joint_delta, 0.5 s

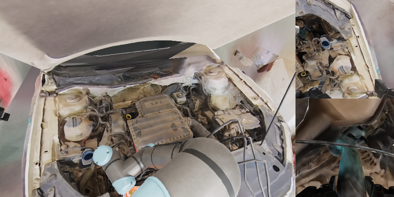R joints 131 -45 97 -149 -116 56, 502 67 -55, 38 -25 -89, 31 94 -13, 57. L joints 71 -127 111 -103 -83 -16, 372 435 434, 48 -3 -88, 2 100 -2, 88. Camera 44 -41 776, 78 2 -62, 2 -100 0

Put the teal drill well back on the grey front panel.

R501482513505501501458
